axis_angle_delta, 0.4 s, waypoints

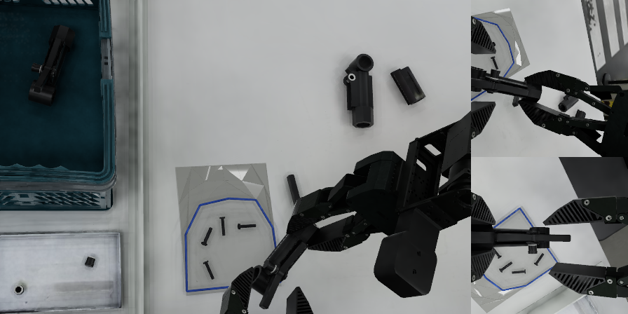R 405 -86 112, -12 36 -93, 53 81 24, 30. L 338 -32 119, 76 -33 -55, -41 -91 -2, 55. Camera 295 193 846, 26 -25 -93, -6 -97 24

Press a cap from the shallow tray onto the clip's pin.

right rotation: 0.16 0.85 0.51 0.1; gripper: 0.0
left position: 1.3 -1.5 -0.5; rotation: 0.74 -0.39 -0.55 15.4; gripper: 5.6
